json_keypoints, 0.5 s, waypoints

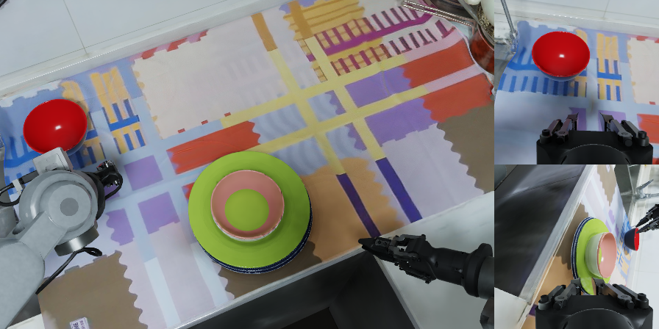R 308 -276 109, 65 54 -53, 41 34 85, 20. L 614 96 96, 57 -12 -81, 3 -98 17, 35. Camera 132 12 1004, 39 -16 -90, -39 -92 0
{"right": {"points": [230.1, -340.4, 172.8, 300.1, -282.5, 91.9, 316.4, -269.0, 125.3]}, "left": {"points": [545.9, 111.4, 193.6, 614.7, 69.6, 100.5, 613.1, 123.3, 91.2]}}

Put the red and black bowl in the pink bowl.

{"right": {"points": [230.4, -340.7, 172.8, 300.2, -282.8, 91.7, 316.8, -269.1, 125.6]}, "left": {"points": [650.6, 212.9, 192.7, 726.0, 183.2, 100.0, 716.6, 236.8, 91.5]}}
